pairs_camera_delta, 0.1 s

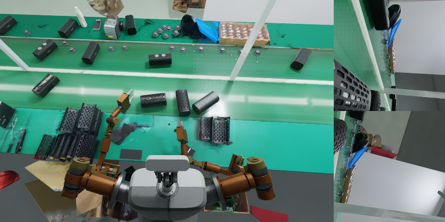R 97 74 1323, -10 -93 36, -30 -31 -90, 84. L -278 -135 1457, 47 -72 51, 8 -54 -84, 83. Camera 1410, -1 -46 -89

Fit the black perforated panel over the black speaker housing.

done
